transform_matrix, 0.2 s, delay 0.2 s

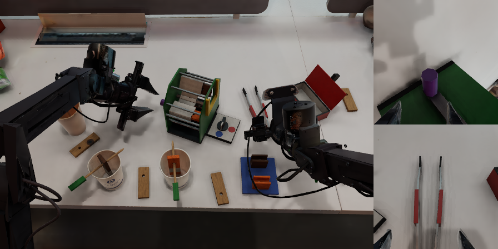R 481 -159 61, 81 18 -56, 21 -98 -1, 55. L 525 140 69, 38 -57 -73, 72 -32 62, 39. Camera 8 8 711, 57 5 -82, 4 -100 -4
right matrix: 0.548 0.208 0.810 0.481 0.110 -0.978 0.176 -0.159 0.829 -0.008 -0.559 0.061; gripper: 0.055
left matrix: 0.586 0.717 0.378 0.525 0.757 -0.318 -0.570 0.140 -0.289 0.620 -0.729 0.069; gripper: 0.039

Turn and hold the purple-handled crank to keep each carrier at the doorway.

right matrix: 0.549 0.208 0.809 0.481 0.110 -0.978 0.177 -0.159 0.828 -0.008 -0.560 0.061; gripper: 0.056
left matrix: 0.553 0.747 0.369 0.531 0.766 -0.281 -0.578 0.134 -0.328 0.602 -0.728 0.067
